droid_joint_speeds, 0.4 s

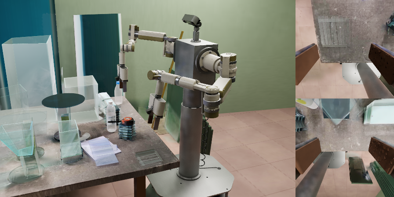R joints 4 46 -112 -86 -91 -113, 424 -286 253, 0 0 -100, 0 -100 0, 83. L joints 4 46 -113 103 -85 110, 393 249 193, 18 0 -98, 0 -100 0, 83. Camera 945 1676 913, -32 -88 -34, -94 34 0

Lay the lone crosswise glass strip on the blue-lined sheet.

[0.00, 0.00, 0.00, 0.00, 0.00, 0.00, 0.00, 0.00, 0.00, 0.00, -0.01, 0.00, 0.01, 0.00]
